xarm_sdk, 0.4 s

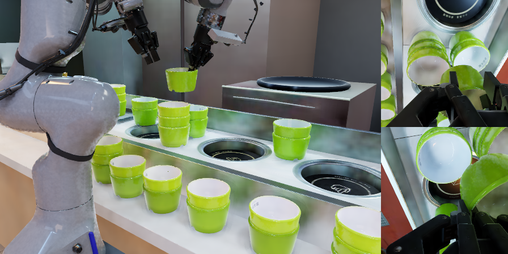R 590 -221 233, -7 37 -93, -98 14 13, 6. L 504 -113 277, 21 -32 -92, 97 16 16, 40. Camera -308 -920 345, 76 60 -27, 62 -79 0
right.set_servo_cartesian([590.3, -221.1, 232.7, 172.2, 20.5, -100.9])
right.set_gripper_position(58)
left.set_servo_cartesian([503.7, -113.5, 277.5, 170.1, 20.4, 95.8])
left.set_gripper_position(386)

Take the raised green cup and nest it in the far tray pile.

right.set_servo_cartesian([602.3, -187.7, 228.6, 170.3, 19.6, -95.0])
right.set_gripper_position(0)
left.set_servo_cartesian([500.6, -139.5, 275.3, 170.3, 19.9, 91.3])
left.set_gripper_position(384)
